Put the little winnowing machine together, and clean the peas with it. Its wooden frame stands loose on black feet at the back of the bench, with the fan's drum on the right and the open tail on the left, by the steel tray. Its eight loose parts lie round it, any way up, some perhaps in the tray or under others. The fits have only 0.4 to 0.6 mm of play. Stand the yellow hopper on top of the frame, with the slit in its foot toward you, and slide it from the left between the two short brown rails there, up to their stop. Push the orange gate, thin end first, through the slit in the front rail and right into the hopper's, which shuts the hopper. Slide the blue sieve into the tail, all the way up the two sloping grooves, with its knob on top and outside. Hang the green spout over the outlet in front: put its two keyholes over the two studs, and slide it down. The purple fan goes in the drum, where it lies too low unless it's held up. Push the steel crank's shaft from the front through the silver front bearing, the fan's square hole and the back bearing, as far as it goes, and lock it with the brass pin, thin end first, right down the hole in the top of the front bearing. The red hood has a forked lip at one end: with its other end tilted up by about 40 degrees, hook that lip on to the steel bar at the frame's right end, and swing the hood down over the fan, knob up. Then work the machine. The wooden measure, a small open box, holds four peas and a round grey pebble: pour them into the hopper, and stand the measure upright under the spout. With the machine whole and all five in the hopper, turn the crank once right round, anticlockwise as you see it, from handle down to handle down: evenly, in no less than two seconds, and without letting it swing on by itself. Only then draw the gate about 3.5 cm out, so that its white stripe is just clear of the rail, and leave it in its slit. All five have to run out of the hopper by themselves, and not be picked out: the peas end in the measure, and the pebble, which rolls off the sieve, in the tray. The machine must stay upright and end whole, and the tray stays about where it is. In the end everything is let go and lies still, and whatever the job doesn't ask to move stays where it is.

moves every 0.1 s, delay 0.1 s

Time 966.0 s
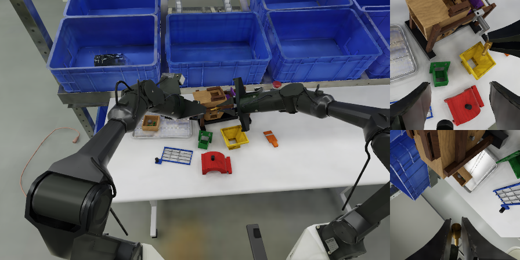C552 R521636380423552537521575438009 L499630368547574547587470460060

R522497527540500471492 L495478513521510517500
R523497528540500469492 L497480513517506511500
R524495529540501468492 L498481513515504508500
R524493529539501467491 L498485513512502504500
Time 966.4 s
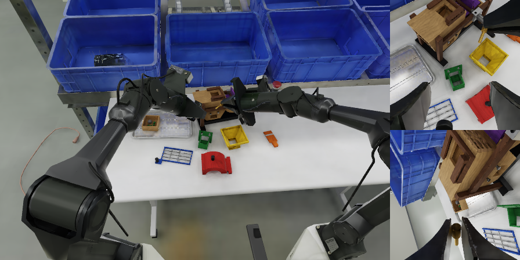C552 R525636386435554554545584470009 L499626369542575551583491445060

R524491529539501466491 L498487512510500502500
R524488530539501465492 L498489512509499501500
R524486530539501464492 L498489512509498500500
R525486531537503462492 L497489513509498500500
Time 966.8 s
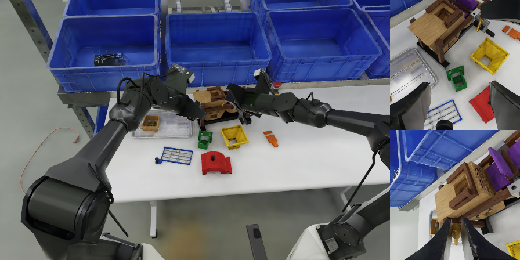C552 R529635391447550569570571502009 L499625369541575552582495443060

R526489531536504461492 L497489513508498500500
R524493529533504461491 L497492511507498500500
R522494526531504462492 L498494508505498500500
R518495523527503465492 L499496506503499500500
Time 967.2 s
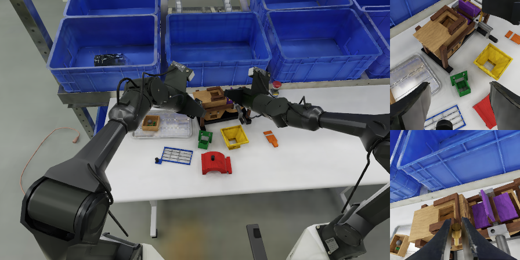C552 R534635398463543582589540520009 L499623371541572556582498443060

R516496521525503468491 L499498502
R511504518520502475492
R507511515515502482491
R505511511512501487492
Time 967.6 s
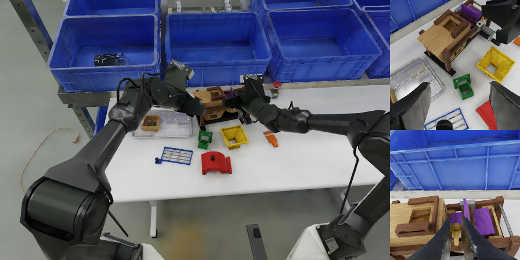C552 R537641402473541587596513524009 L498623372540571558582499443060

R505507509510501490492
R505496508511501493492
R507491509511501494492
R507484509513501495492
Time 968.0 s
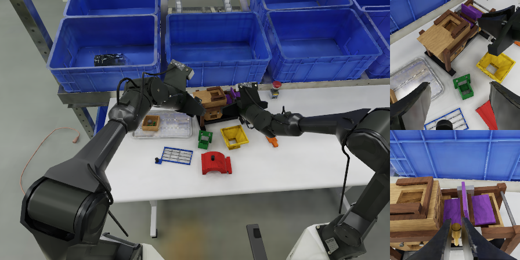C552 R536649401474544586597507525009 L498623372540571558582499443060

R506481510513501495492
R507480511513502495492
R507480511513502495492
R506481510512502496492
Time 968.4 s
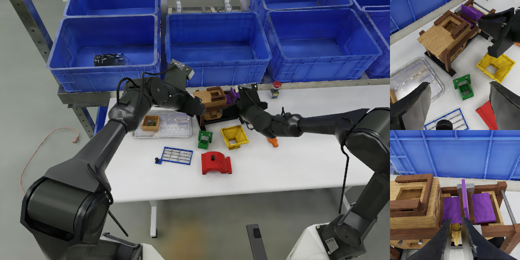C552 R536649401474544586596506526009 L498623372540571558582499443060

R507482509511502497491
R508484508509503498492
R508487507507503499492
R508491506505503499492
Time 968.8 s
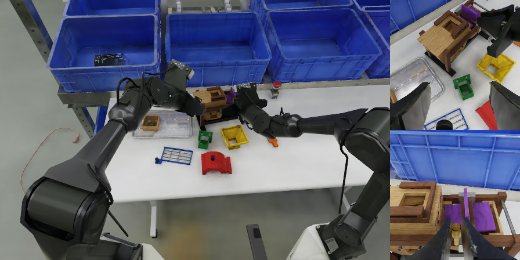C552 R536647402474539588596502528009 L498623372540571558582499443060

R508492505504503500492
R508492505503503500492
R507493505503503500492
R507493505503503500492
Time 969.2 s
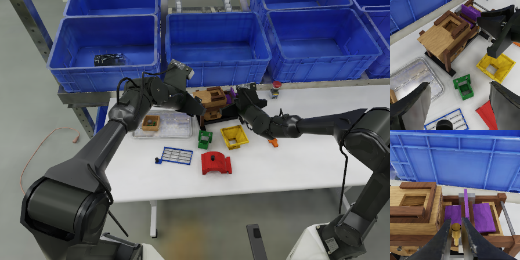C552 R536647402474538589596501528009 L498623372540571558582499443060

R507494505502503500492
R506494505502503500492
R506494504502502500492
R506495504
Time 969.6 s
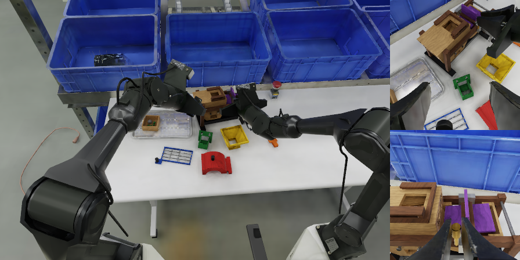C552 R536647402474538589596500528009 L498623372540571558582499443060

R506495504
R506495504
R506495504
R506495504
R505495504
R505495504
R505495504
R505495504
R505496504
R505496504
R502495503
R499495501
R497494501
R495493501
R491498497
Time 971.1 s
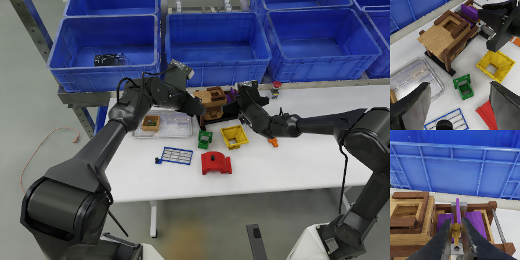C552 R540643405481533593598498521009 L498623372540571558582499443060

R477506488494493501492
R476511486493490501492
R478514486493490501492
R477517486492490502492
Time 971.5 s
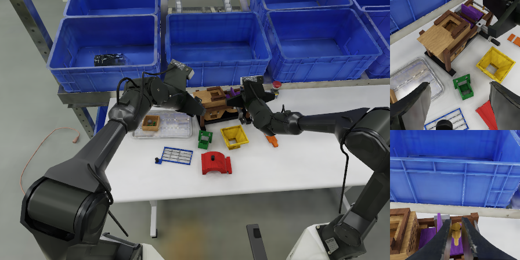C552 R543640408486529595599497515009 L498623372540571558582499443060

R475521485492489501492
R473522484492488501492
R472522483492488501492
R471521483491489501492
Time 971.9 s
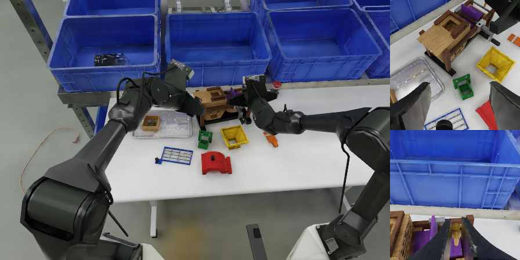C552 R545640408486528595599498515009 L498623372540571558582499443060

R471520483491489500492
R471520483491489500492
R471520483491489501492
R474519484492490500492
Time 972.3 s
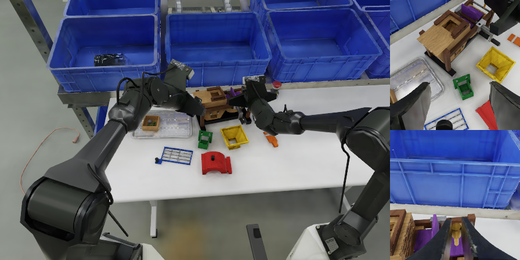C552 R544640408485529594599498517009 L498623372540571558582499443060

R479516487493492500492
R486511492495495500492
R494507496497498500492
R498504499
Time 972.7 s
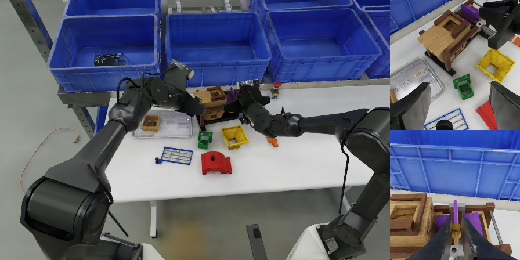C552 R538644404478534591597499524009 L498623372540571558582499443060

R500502500
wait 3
R500503500497500499492
R500504499495500499492
R500504500496500499492
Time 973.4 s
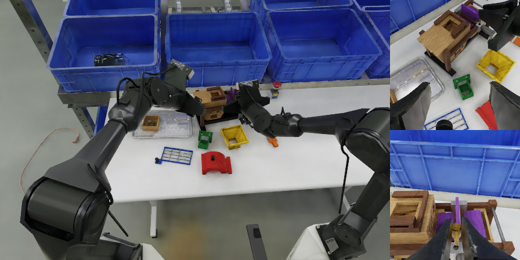C552 R538645404477537590597500525009 L498623372540571558582499443060

R500501501
hold
R500500501
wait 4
R500499501501499500491
R500499501502499500492
hold
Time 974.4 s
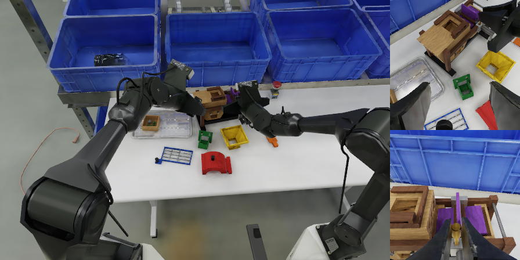C552 R538646403477538589597500525009 L498623372540571558582499443060

hold
R503501501
R503502501
R502502501
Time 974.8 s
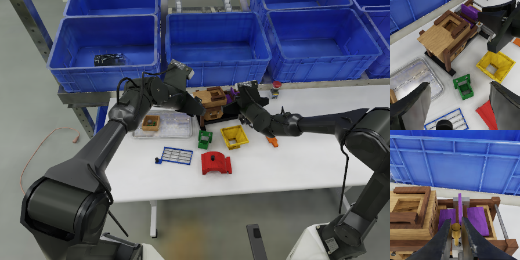C552 R537646404476538589597500526009 L498623372540571558582499443060

R502503501
R502504501
R502505500
R502505500
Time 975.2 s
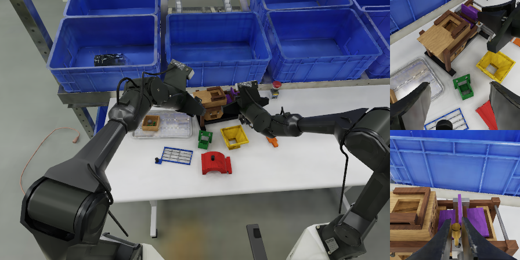C552 R537646404476537590597500526009 L498623372540571558582499443060

R502505500
R502505500
R502505500
R502505499
R501505499
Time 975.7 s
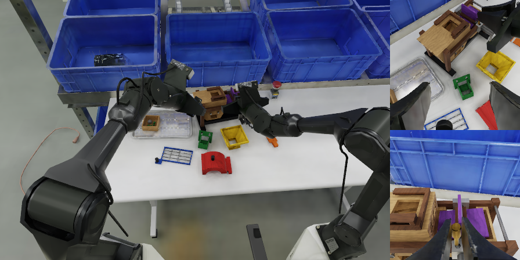C552 R537646404476536590597500526009 L498623372540571558582499443060

R501504499
R500504499
R500504499
R500504499
R500503499
R500503499
R500503499
R500503499
R500503499
R500503499
R500503499
R500502499
R499502499
R500502499
R500502500
R499502500
R499502499
hold
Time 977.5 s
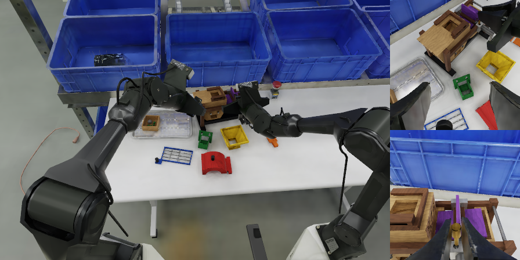C552 R538646404477536590597499525009 L498623372540571558582499443060

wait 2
R499501499
R499500499
R499499499
hold
R499499498
R499499498
R499500498
R500500498
R499501498
R499502498
R500502498
R500501498
R499501498
R500501498
R499501498
R499501498
R499501498
R500501499
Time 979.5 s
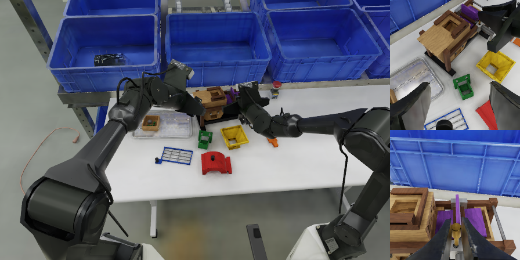C552 R538646404477536590597499525009 L498623372540571558582499443060

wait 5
R500499501
R500500501
R500502501
R500503501
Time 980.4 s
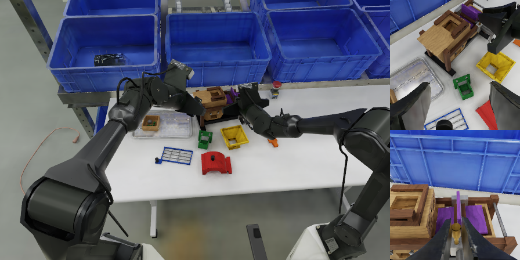C552 R538647403477537590597500525009 L498623372540571558582499443060

R500504501
R500504501
R500504501
R500503501
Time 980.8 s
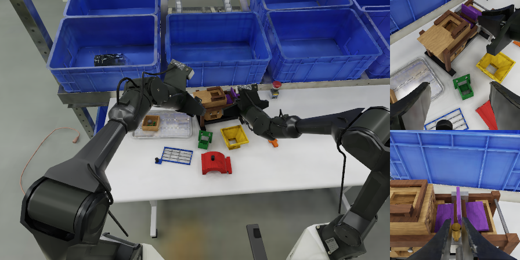C552 R538649403477538590597500525009 L498623372540571558582499443060

R500503501
R500503501
R500502501
R500501501
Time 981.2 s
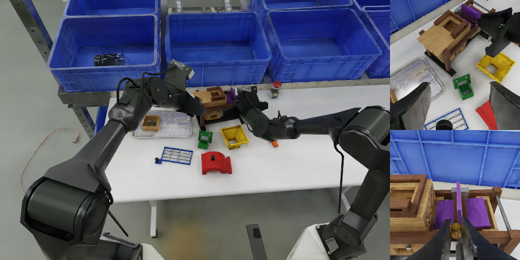C552 R538651403477538589597500525009 L498623372540571558582499443060

hold
hold
hold
hold
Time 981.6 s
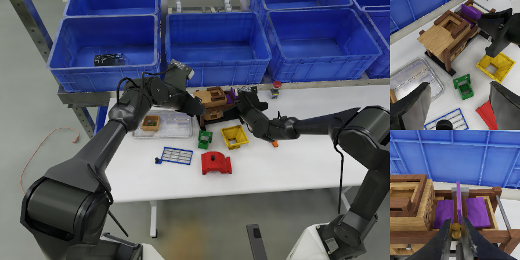C552 R538651403476538590597500525009 L498623372540571558582499443060

R500500501501500500514 L494500496501504499500
R500500501501500500511 L488499491501509498500
R500500501501500500509 L484497484505515495500
R500492503 L485495478507520493500
